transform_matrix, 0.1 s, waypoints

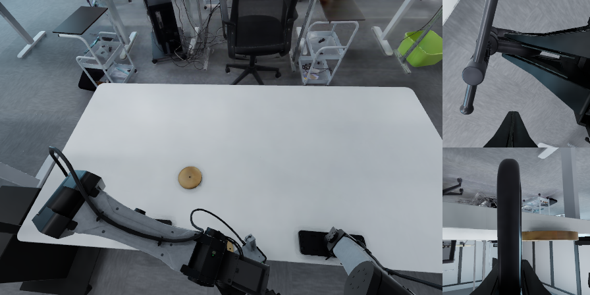R -116 -56 38, 71 41 -57, -50 86 -1, 13. L -124 -8 92, -27 -21 -94, -68 -65 34, 0. Camera -81 1 723, 50 8 -86, 8 -100 -4
right matrix: -0.489 -0.503 0.713 -0.116 -0.292 0.864 0.410 -0.056 -0.822 -0.008 -0.569 0.038; gripper: 0.013
left matrix: 0.678 -0.682 -0.273 -0.124 -0.734 -0.646 -0.209 -0.008 -0.034 0.342 -0.939 0.092; gripper: 0.000

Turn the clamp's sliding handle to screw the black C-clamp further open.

right matrix: -0.505 -0.490 0.711 -0.115 -0.289 0.872 0.396 -0.057 -0.814 -0.005 -0.581 0.038; gripper: 0.000
left matrix: 0.709 -0.668 -0.225 -0.136 -0.705 -0.672 -0.228 -0.037 0.001 0.321 -0.947 0.094
